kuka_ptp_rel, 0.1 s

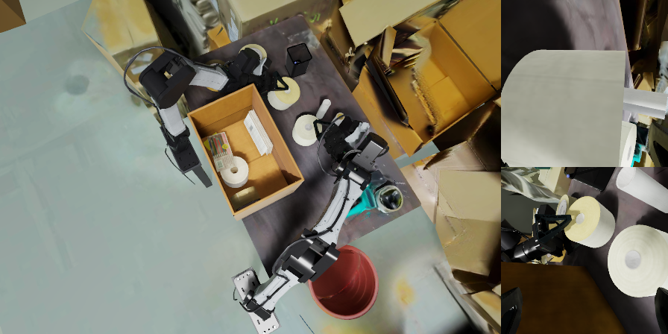R joints 28 130 114 -30 -52 28, 439 69 175, 1 89 -45, 38 -42 -82, 98. L joints 12 96 41 13 32 -58, 410 309 70, 74 -38 -56, 43 -36 82, 98. Camera 75 -122 1047, 11 22 -97, 89 -46 0

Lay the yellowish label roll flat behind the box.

R: PTP_REL {A1 1.10, A2 -0.62, A3 1.20, A4 -1.84, A5 0.83, A6 -5.38}
L: PTP_REL {A1 1.22, A2 -0.77, A3 -0.99, A4 -0.32, A5 1.04, A6 1.15}
L: GRIP(98.0)
